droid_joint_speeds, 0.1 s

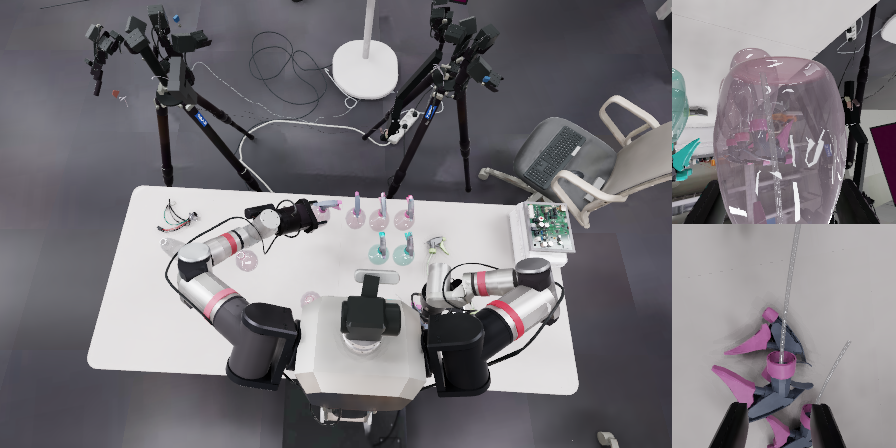R joints -64 -74 99 -126 125 -61 -87, 116 -269 117, -24 -11 -96, -95 22 21, 39. L joints -56 64 -68 -88 140 12 -1, 440 135 202, 45 -68 -58, 87 47 12, 69. Camera -6 52 1386, 32 2 -95, 5 -100 0

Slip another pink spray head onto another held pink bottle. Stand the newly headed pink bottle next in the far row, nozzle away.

[0.00, 0.00, 0.00, 0.00, 0.00, 0.00, 0.00, 0.57, 0.01, -0.33, -0.02, 0.18, -0.30, -0.59, -0.48, 0.67]
